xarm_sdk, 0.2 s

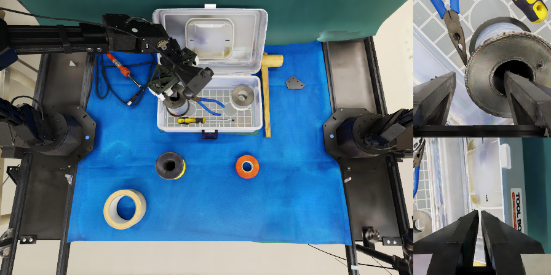R 289 -73 303, 2 50 -87, 100 -6 -1, 0. L 136 92 91, -10 -10 -99, -77 64 1, 38. Camera -139 10 680, 21 0 -98, 1 -100 0
right.set_servo_cartesian([289.3, -73.0, 302.6, -179.4, -30.0, 86.3])
right.set_gripper_position(0)
left.set_servo_cartesian([136.0, 91.9, 91.5, 179.3, -8.2, -129.9])
left.set_gripper_position(508)

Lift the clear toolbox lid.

left.set_servo_cartesian([134.8, 91.5, 95.5, 179.1, -8.2, -129.9])
left.set_gripper_position(519)
